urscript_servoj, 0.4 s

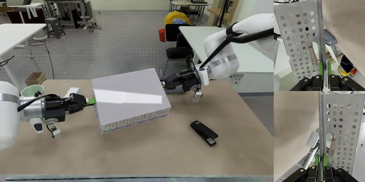R joints -3 16 11 -121 76 99 111, 492 -96 151, -20 95 -22, -44 11 89, 7. L joints -43 -30 39 -166 -101 136 -93, 397 192 146, 41 -88 -24, 28 38 -88, 7. Camera -67 19 571, 78 -2 -62, -2 -100 1
servoj([-0.0486, 0.2862, 0.1931, -2.1187, 1.3216, 1.7308, 1.9430]) # right
rq_move(232) # right
servoj([-0.7477, -0.5169, 0.6756, -2.8924, -1.7669, 2.3677, -1.6279]) # left
rq_move(232) # left

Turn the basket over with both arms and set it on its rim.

servoj([0.0562, 0.3528, 0.1689, -2.0637, 1.1174, 1.9380, 2.3334]) # right
rq_move(255) # right
servoj([-0.8202, -0.3063, 0.6508, -2.7984, -1.6673, 2.4568, -2.0610]) # left
rq_move(255) # left
